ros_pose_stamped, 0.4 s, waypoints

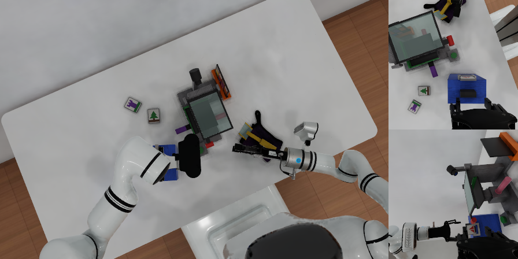R 263 -70 153, 59 81 -2, -3 0 -100, 45. L 321 152 183, 1 2 -100, -92 39 0, 57. Camera 275 76 1087, 10 -6 -99, -44 -90 1
right_pose: {position: {x: 0.2631, y: -0.0697, z: 0.1528}, orientation: {x: -0.675, y: 0.230, z: -0.209, w: 0.669}}
right_gripper: {position: 0.0446}
left_pose: {position: {x: 0.3209, y: 0.1519, z: 0.1826}, orientation: {x: -0.553, y: 0.833, z: 0.006, w: 0.013}}
left_gripper: {position: 0.0567}

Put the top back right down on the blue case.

right_pose: {position: {x: 0.2629, y: -0.0699, z: 0.1526}, orientation: {x: -0.674, y: 0.230, z: -0.209, w: 0.670}}
right_gripper: {position: 0.0449}
left_pose: {position: {x: 0.3226, y: 0.1856, z: 0.2153}, orientation: {x: -0.553, y: 0.833, z: 0.008, w: 0.017}}
left_gripper: {position: 0.0576}
